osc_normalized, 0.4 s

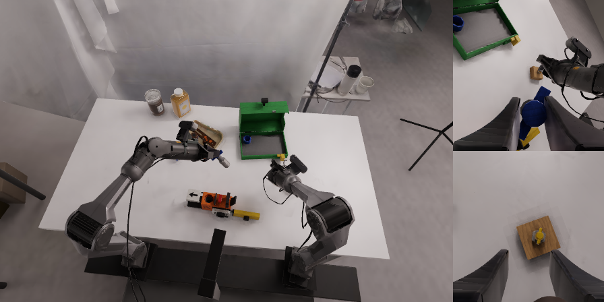R 296 -266 86, 28 -36 -89, -80 -60 -1, 36. L 290 35 302, 32 -75 -57, -47 -65 59, 19. Camera -150 -30 1059, 51 2 -86, 6 -100 1

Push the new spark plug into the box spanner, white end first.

[-0.001, -0.005, 0.001, -0.004, -0.005, -0.008, 0.28, 0.000, 0.000, 0.000, 0.000, 0.000, 0.000, 1.00]
